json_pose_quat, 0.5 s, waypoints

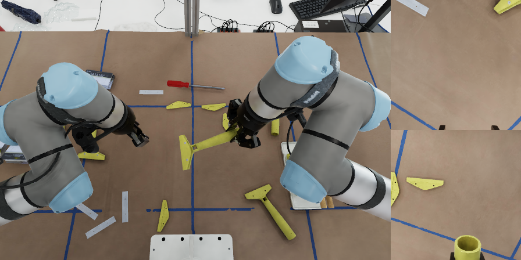R 393 -113 219, -4 21 -98, -95 -31 -3, 28. L 420 157 176, 11 -17 -98, 82 57 -1, 54. Camera 188 6 779, 36 -2 -93, -2 -100 2
{"right": {"position": [0.393, -0.113, 0.219], "rotation": [0.074, -0.805, 0.584, 0.078], "gripper": 0.028}, "left": {"position": [0.420, 0.157, 0.176], "rotation": [0.086, 0.460, 0.882, -0.050], "gripper": 0.054}}

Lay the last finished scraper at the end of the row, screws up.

{"right": {"position": [0.395, -0.085, 0.145], "rotation": [0.099, -0.694, 0.706, 0.099], "gripper": 0.000}, "left": {"position": [0.397, 0.015, 0.220], "rotation": [0.097, 0.702, 0.698, -0.101]}}
